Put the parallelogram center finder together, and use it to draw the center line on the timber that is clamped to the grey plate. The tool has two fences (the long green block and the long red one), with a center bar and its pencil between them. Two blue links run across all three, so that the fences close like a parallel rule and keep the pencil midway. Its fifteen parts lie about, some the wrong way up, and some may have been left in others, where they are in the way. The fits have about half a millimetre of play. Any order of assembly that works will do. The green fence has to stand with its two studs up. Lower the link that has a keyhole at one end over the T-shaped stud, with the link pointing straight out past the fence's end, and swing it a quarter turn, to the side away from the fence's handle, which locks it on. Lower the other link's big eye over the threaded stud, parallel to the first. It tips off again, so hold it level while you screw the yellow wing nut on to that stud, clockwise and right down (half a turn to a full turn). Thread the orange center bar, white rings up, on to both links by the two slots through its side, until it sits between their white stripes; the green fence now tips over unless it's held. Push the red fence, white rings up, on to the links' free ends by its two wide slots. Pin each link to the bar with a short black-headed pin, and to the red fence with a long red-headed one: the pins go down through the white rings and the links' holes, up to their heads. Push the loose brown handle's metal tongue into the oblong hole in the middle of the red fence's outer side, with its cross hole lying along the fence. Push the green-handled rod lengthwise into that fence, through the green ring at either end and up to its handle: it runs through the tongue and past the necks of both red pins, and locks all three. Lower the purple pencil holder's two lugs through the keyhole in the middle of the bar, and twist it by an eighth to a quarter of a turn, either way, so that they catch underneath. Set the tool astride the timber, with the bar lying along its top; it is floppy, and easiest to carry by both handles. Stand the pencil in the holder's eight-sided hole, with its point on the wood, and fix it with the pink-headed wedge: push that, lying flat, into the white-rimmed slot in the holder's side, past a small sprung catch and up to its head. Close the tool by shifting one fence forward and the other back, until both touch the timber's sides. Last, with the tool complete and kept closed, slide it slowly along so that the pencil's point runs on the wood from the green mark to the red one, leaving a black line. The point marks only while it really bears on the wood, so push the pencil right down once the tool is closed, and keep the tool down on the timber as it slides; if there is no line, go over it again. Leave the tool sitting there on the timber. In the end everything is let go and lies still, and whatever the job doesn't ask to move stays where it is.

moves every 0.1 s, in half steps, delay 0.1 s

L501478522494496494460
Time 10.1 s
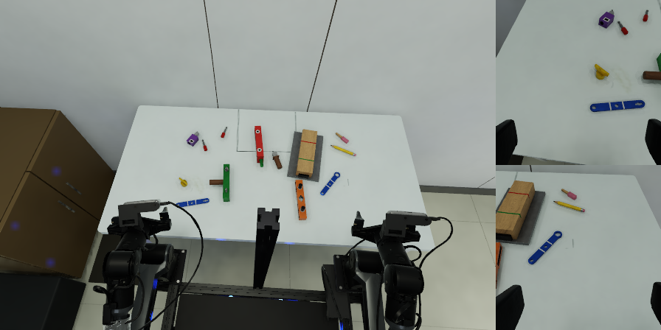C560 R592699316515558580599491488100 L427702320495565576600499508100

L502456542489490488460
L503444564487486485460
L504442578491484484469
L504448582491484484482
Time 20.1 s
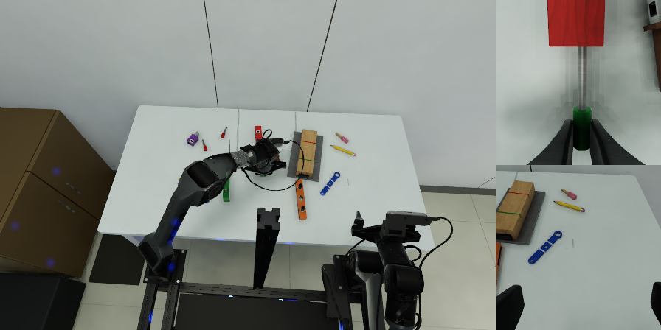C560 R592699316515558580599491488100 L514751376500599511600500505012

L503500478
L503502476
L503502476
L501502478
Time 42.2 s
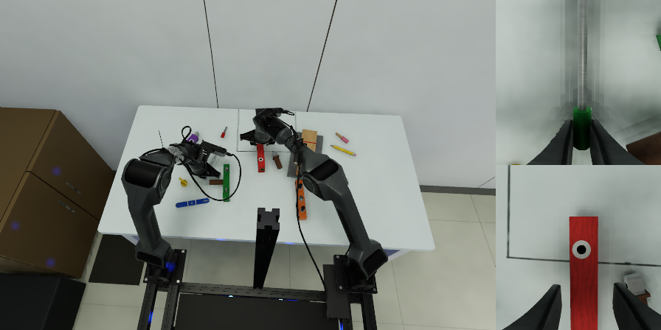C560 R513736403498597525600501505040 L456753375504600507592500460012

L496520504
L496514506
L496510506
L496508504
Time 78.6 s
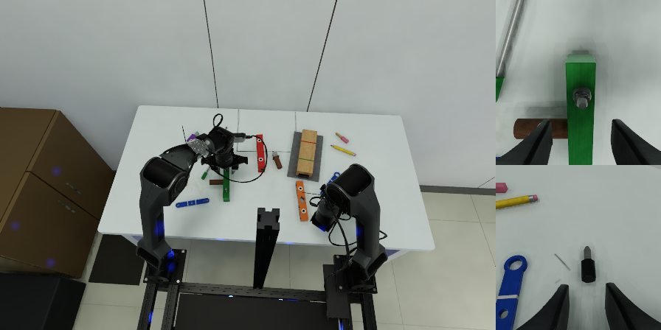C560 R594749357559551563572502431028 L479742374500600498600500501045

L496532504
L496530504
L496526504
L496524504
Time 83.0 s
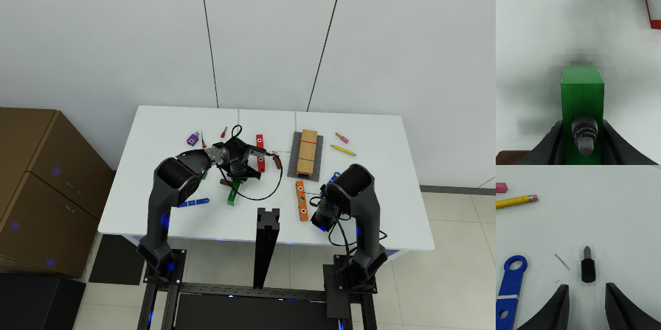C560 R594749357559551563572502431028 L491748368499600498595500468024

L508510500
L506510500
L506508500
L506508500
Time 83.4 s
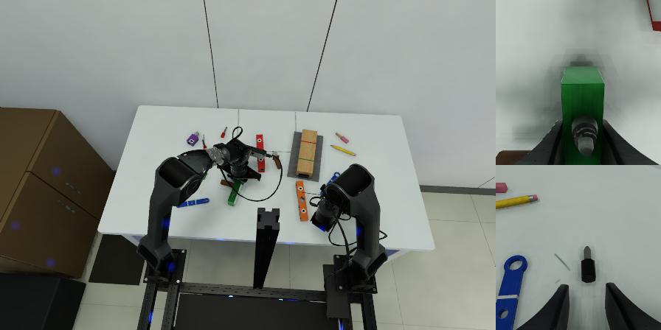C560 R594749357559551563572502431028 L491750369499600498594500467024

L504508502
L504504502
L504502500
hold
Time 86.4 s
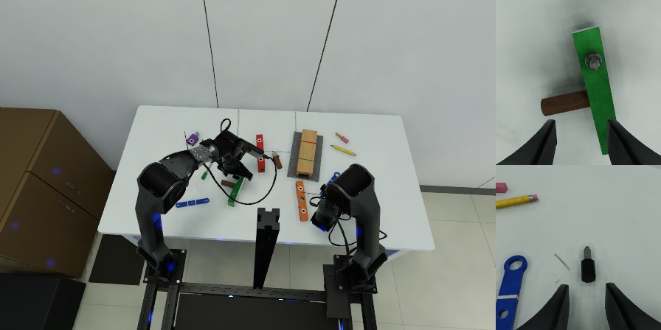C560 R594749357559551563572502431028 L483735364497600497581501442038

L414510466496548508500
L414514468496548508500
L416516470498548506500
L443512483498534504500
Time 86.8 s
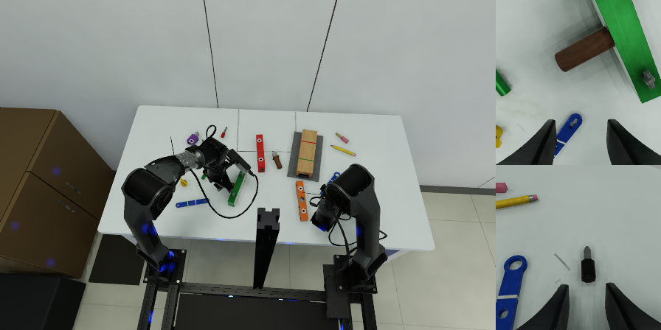C560 R594749357559551563572502431028 L469737358491599494563501423038

L447512485498532504500
L447512485500532504500
L451512484500530504500
L455512486498530504500
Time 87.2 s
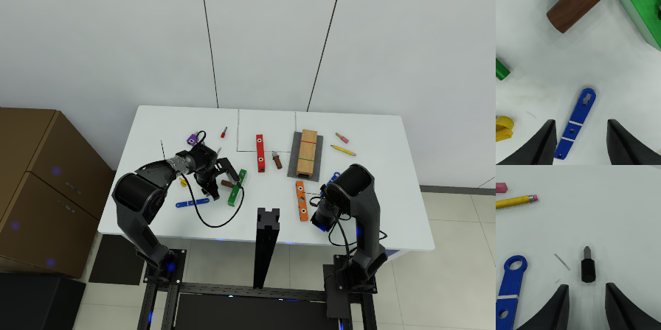C560 R594749357559551563572502431028 L460739354487599494548501412038

L459510488498526502500
L461508488498524502500
L467508490500520502500
L476506493500516502500
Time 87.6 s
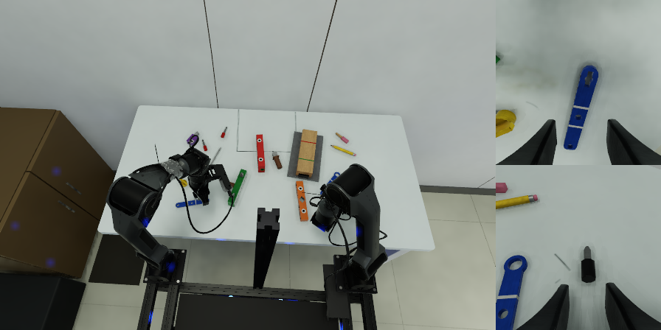C560 R594749357559551563572502431028 L454740352485599494535500406038

L480506495500516502500
L480506495500518502500
L478506495500522502500
L478506493498522504500
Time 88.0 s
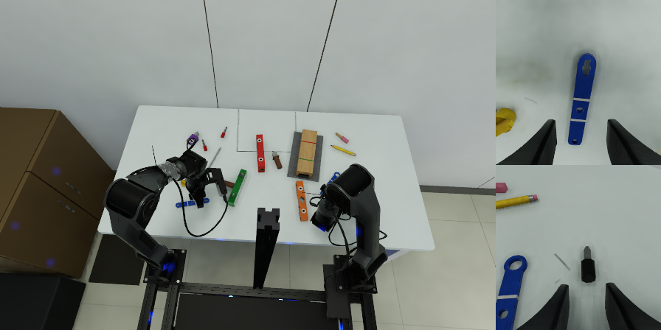C560 R594749357559551563572502431028 L452741351484599495527500404038

L480504495498520504500
L486502497500512502500
L490502498500506500500
L494502500
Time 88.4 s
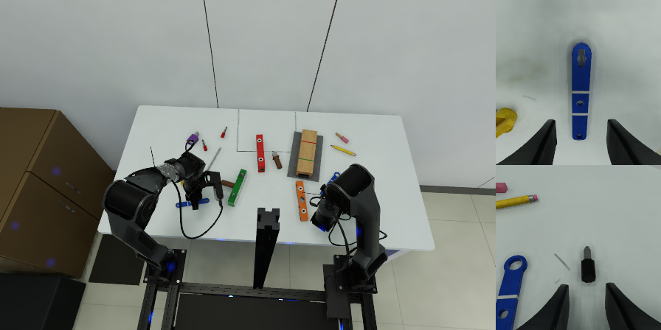C560 R594749357559551563572502431028 L450742350482598496518499402038

L494502500
L494502498
L494502498
L496500498
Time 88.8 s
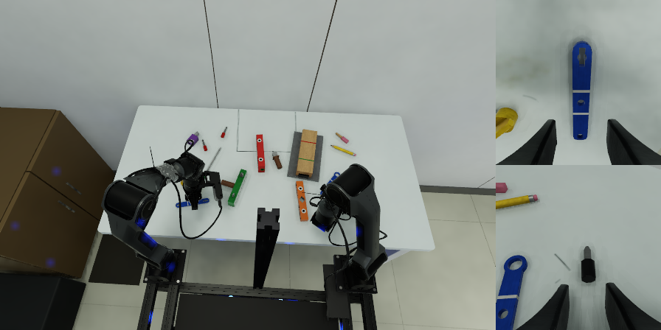C560 R594749357559551563572502431028 L449742350482598496517499402038

hold
hold
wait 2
L498520500
L496538500
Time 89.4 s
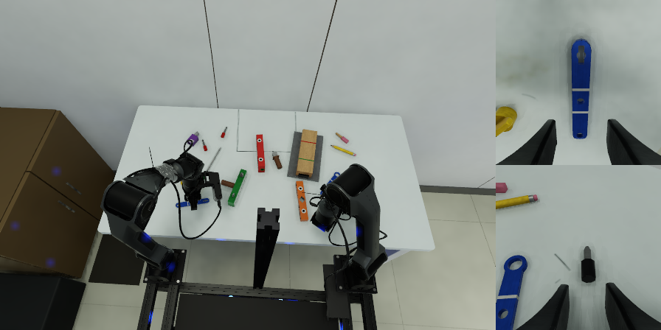C560 R594749357559551563572502431028 L449742350483598496517499401038

L496536500
L496538498
L496536498
L496532498
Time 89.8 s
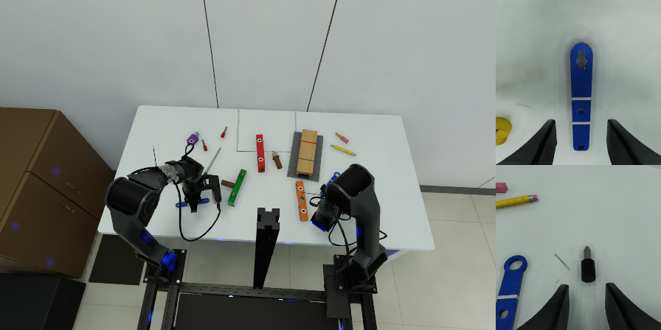C560 R594749357559551563572502431028 L448747350483598497516499401038

L496528500
L496524500
L496524498
L496522498
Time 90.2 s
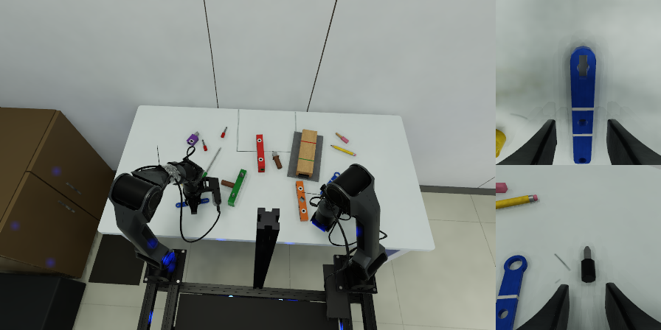C560 R594749357559551563572502431028 L448751350483599497516500401038

L496522498
L496516498
L496516498
L496516498
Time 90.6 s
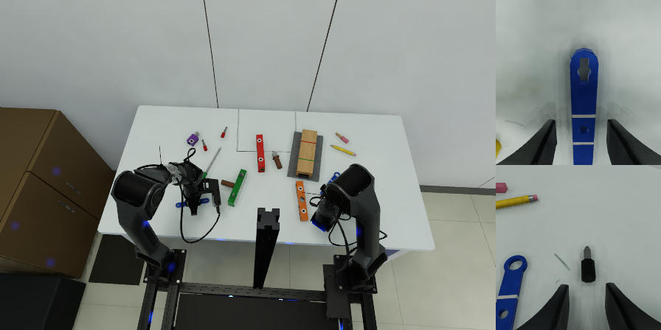C560 R594749357559551563572502431028 L447753350483599497516500401038

L498512496
L498508496
L498506496
L500506498
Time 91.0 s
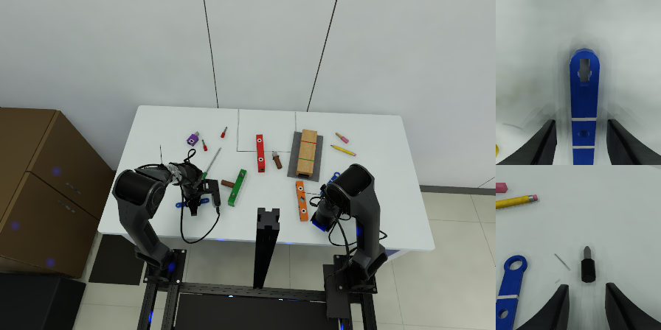C560 R594749357559551563572502431028 L447755350483599497516500401038

L500506498
L500504498498500500491
L500502500500500500491
L500500500500500500495
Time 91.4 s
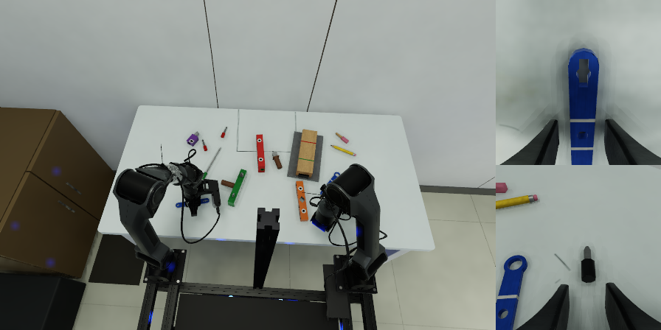C560 R594749357559551563572502431028 L447755349483598496516499401033

hold
hold
hold
L500500500500500500469
L500502500500500500469
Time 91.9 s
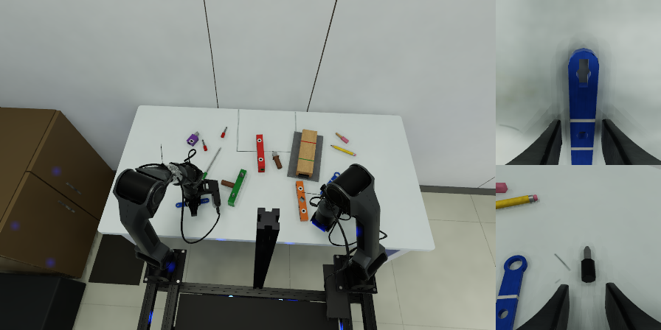C560 R594749357559551563572502431028 L447755349483598496516499401024

L500502500500500500483
L500500500500500500483
L500500500500500500483
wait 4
L502476500
L502452500
L504438500500486500490
L508434500500472500490
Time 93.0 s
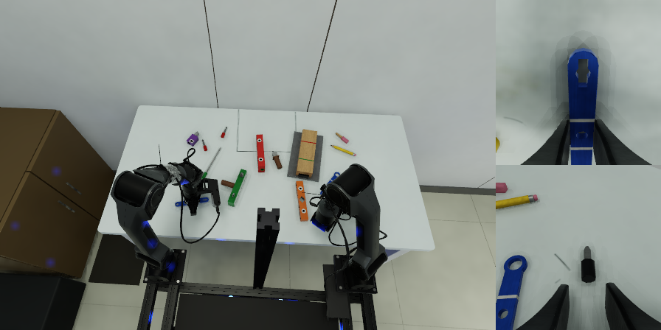C560 R594749357559551563572502431028 L447752350482598497517500401017

L520446495500458498490
L530456491498452498490
L541462486498450498490
L549466484498450498490
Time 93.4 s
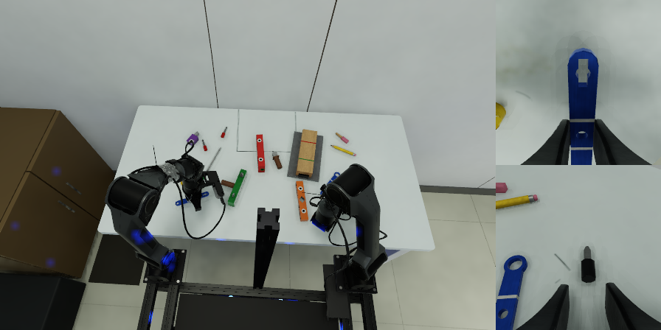C560 R594749357559551563572502431028 L449745349483598493537500407017

L557466481500450498490
L563466481500450496490
L569466479498448496490
L575466476498448498490
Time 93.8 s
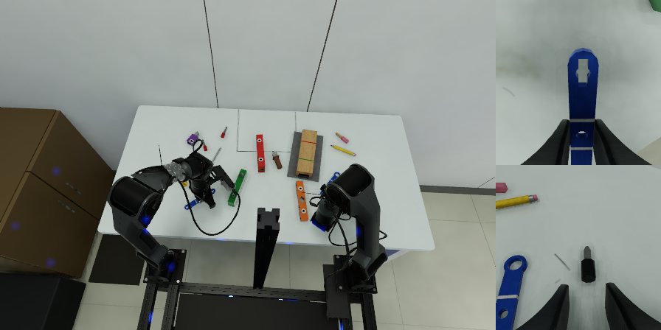C560 R594749357559551563572502431028 L458741347485598490560501420017

L579468474496448498490
L581470472496450498490
L555476477496466498490
L551480480496468498490
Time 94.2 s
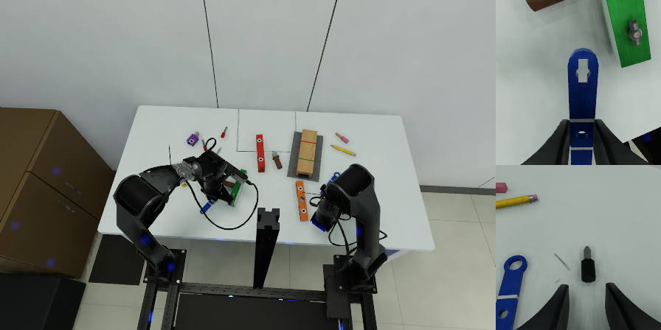C560 R594749357559551563572502431028 L470738344489599487580501440017

L549484480496470498490
L551484480496468498490
L543494482496470498490
L535500484496474498490
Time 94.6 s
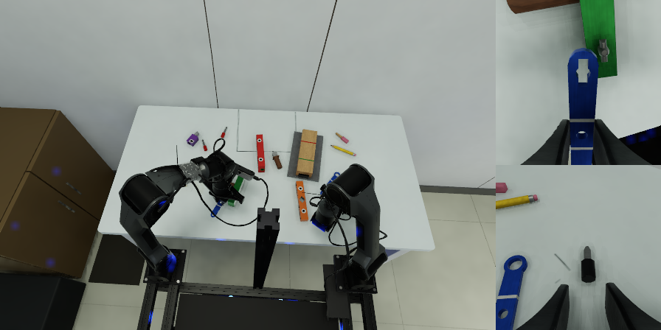C560 R594749357559551563572502431028 L477737342492599486588501453017

L529504487498478498490
L528502491500482498490
L524498495500488496490
L518500497500494496490
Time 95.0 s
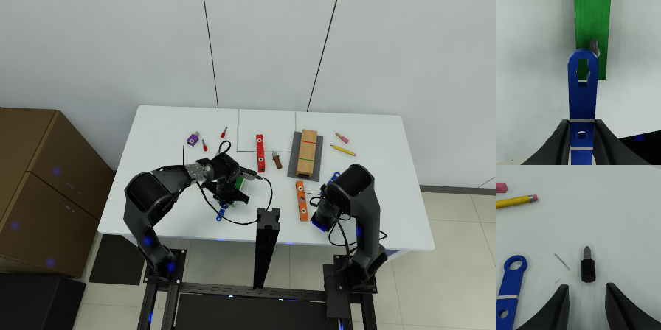C560 R594749357559551563572502431028 L479739340492598483593502464017

L516504499
L514508499
L512508499
L508502498
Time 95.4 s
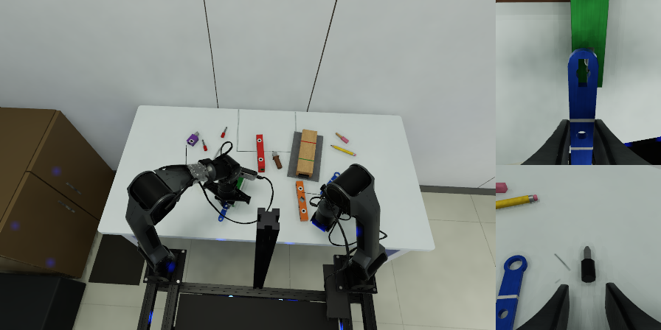C560 R594749357559551563572502431028 L481741340492598484594501465017

L506498494
L506496494
L506496494
L506496494
L506496494
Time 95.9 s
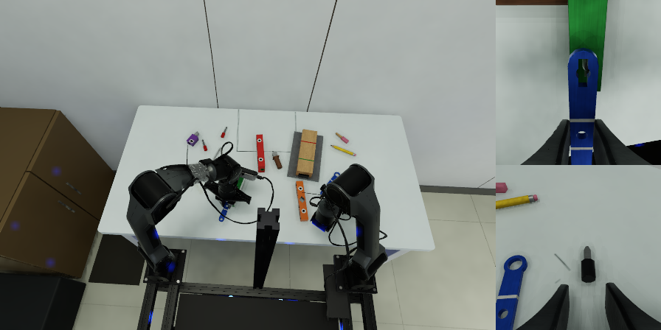C560 R594749357559551563572502431028 L481741340493598484594501466017

L504496496
L502496498
hold
hold
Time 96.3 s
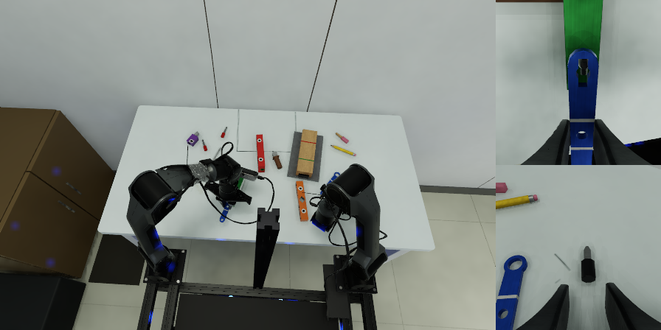C560 R594749357559551563572502431028 L482741340494598483594500466017

hold
L502502500
L504506500
L504510500
L502514500
L500518500
L498522500
L496522500
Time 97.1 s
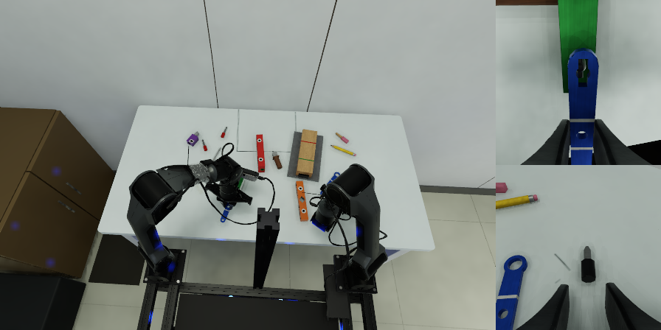C560 R594749357559551563572502431028 L482742340494599484594500466018

L496522500
L496522498498500502490
L496518498
L496512498
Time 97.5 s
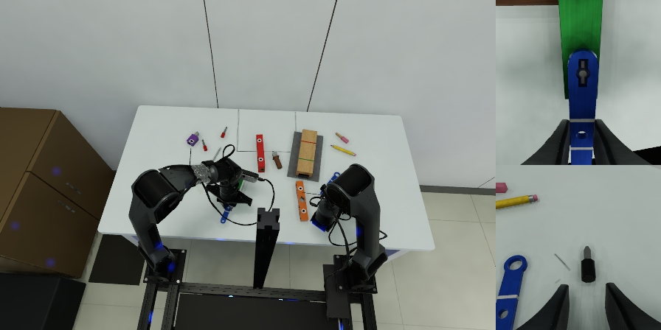C560 R594749357559551563572502431028 L482744340494598484594500466018

L496510498
L496508498
L496508498
L496506498
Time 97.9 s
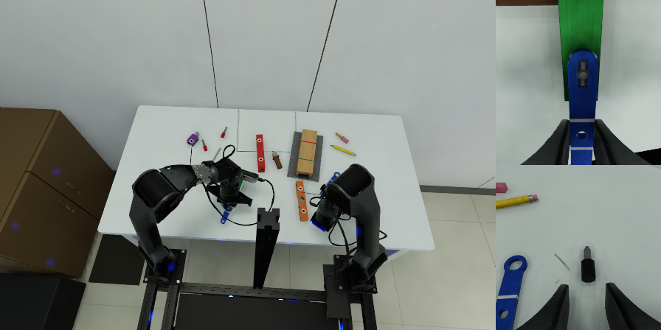C560 R594749357559551563572502431028 L482745340494598484594500466018

L496504498
L496504498
L498502500
hold
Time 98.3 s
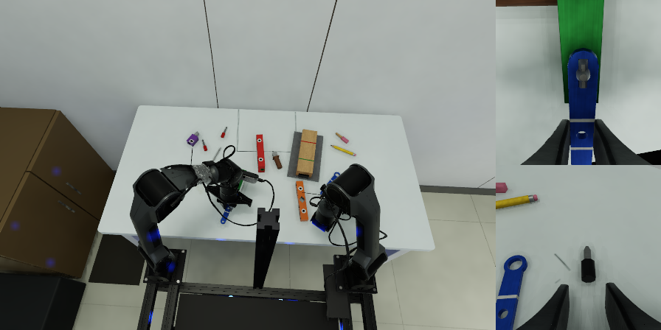C560 R594749357559551563572502431028 L482745340494598483594500466018

L504500500498488502490
L510500498500476500490
L514500497500472500490
L516500497500464500490
L520500497500460500490
L516500499500466500490
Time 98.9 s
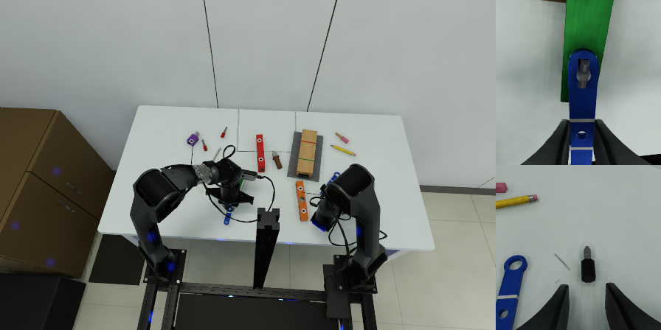C560 R594749357559551563572502431028 L484745339497598483598499480018

L518500499500466500490
L518500499500462500490
L516500501500468502490
L518500501500466502490
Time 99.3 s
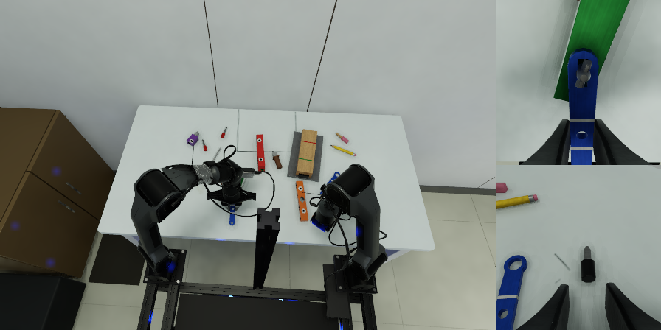C560 R594749357559551563572502431028 L486745339501598483600499498018

L518500501500462500490
L516500501500468500490
L516500503500466500490
L518500505500462500490
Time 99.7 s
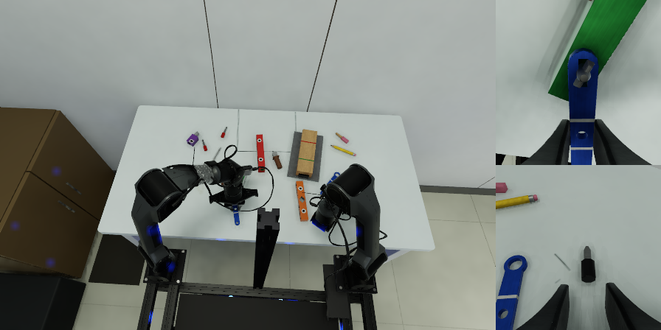C560 R594749357559551563572502431028 L489746339504599483599499516018

L516500505500468500490
L518500505500466500490
L518500505498462500490
L516500505498468500490
